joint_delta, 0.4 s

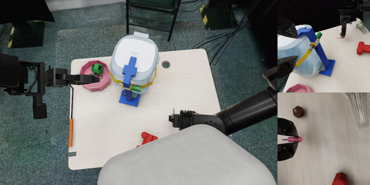R joints -90 -40 146 -129 45 31 52, 291 -160 44, 27 0 -96, 12 99 4, 13. L joints 46 121 25 -101 -44 -38 21, 422 179 290, 13 -75 -65, 24 66 -71, 42. Camera 153 33 914, 31 -3 -95, -9 -100 0

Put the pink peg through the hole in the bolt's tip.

R510477397418490556511487
